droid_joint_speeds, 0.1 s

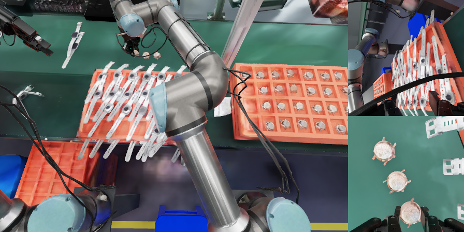R joints 116 -23 28 -96 -90 -39, 733 210 31, 1 1 -100, -91 41 -1, 35. L joints 109 -52 57 -45 -128 63, 535 456 258, -37 -78 -50, 22 45 -87, 53. Camera 72 -6 755, 39 1 -92, 2 -100 0

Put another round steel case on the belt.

[0.00, -0.01, 0.06, -0.05, 0.00, 0.00, 1.00, 0.00, 0.00, 0.00, 0.00, 0.00, 0.00, 0.40]
